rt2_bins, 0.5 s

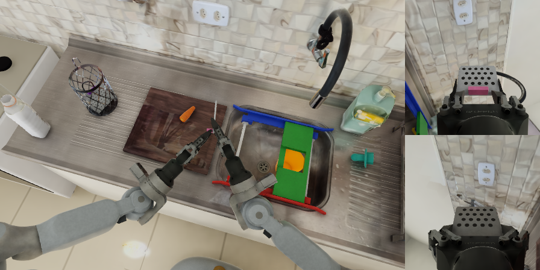R 526 170 338, 70 64 31, 36 5 -93, 92. L 490 172 324, 82 -51 28, -35 -5 93, 55. Camera 173 102 1025, 40 11 -91, 27 -96 0

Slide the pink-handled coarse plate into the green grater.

0 128 128 128 128 128 128 128 129 127 128 128 128 128 115
